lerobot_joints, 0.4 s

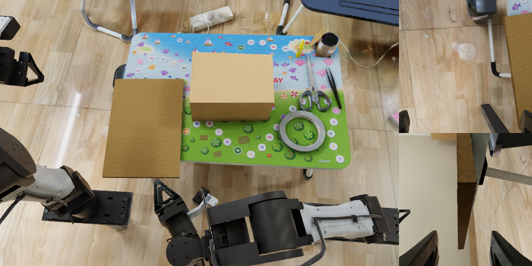R joints 104 143 54 77 70 100, 54 137 8, 84 54 -7, -5 -5 -100, 45. L joints 38 79 80 -80 17 43, 232 431 213, 32 -12 -94, -11 -99 9, 90. Camera -116 -6 754, 39 7 -92, 7 -100 -5
{"right_j1.pos": 103.8, "right_j2.pos": 143.1, "right_j3.pos": 53.8, "right_j4.pos": 77.4, "right_j5.pos": 70.3, "right_j6.pos": 100.4, "right_grip.pos": 46, "left_j1.pos": 38.4, "left_j2.pos": 79.1, "left_j3.pos": 79.7, "left_j4.pos": -80.2, "left_j5.pos": 17.3, "left_j6.pos": 42.6, "left_grip.pos": 92}

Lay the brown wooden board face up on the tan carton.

{"right_j1.pos": 103.6, "right_j2.pos": 143.7, "right_j3.pos": 53.9, "right_j4.pos": 78.1, "right_j5.pos": 72.3, "right_j6.pos": 100.1, "right_grip.pos": 46, "left_j1.pos": 38.8, "left_j2.pos": 76.3, "left_j3.pos": 80.5, "left_j4.pos": -78.2, "left_j5.pos": 19.9, "left_j6.pos": 43.8, "left_grip.pos": 92}
